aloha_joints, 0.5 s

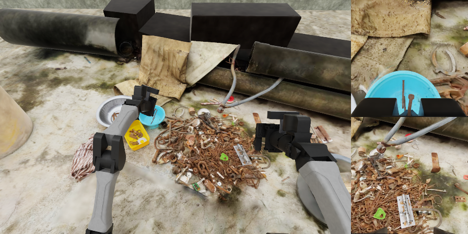R joints 0 72 71 -41 0 0, 338 -304 231, 74 1 -67, 1 -100 0, 74. L joints -8 142 129 -31 11 11, 614 192 89, 67 -29 -68, -40 -91 0, 4. Camera -51 34 848, 64 3 -76, 3 -100 -1
[-0.141, 2.478, 2.245, -0.541, 0.197, 0.192, 0.05, 0.002, 1.263, 1.242, -0.718, -0.008, -0.007, 1.00]

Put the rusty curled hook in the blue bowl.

[-0.129, 2.585, 2.290, -0.526, 0.183, 0.181, 0.00, 0.002, 1.263, 1.242, -0.718, -0.008, -0.007, 1.00]
